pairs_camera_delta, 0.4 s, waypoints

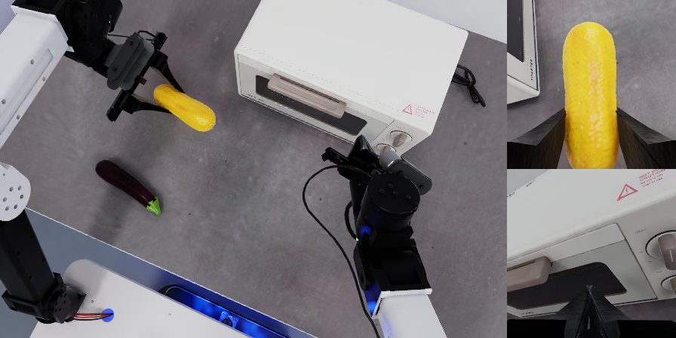R 182 -46 610, 7 -77 64, 81 42 42, 0. L -152 -130 664, 64 38 67, -55 83 6, 41. Camera 759, -1 -23 -97

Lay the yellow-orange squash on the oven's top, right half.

R: position x=+0 y=+21 z=-20 rotation rx=-2.5 ry=-8.0 rz=+3.9 | L: position x=+10 y=+5 z=-63 rotation rx=-0.8 ry=-0.1 rz=-0.6 grip=-15
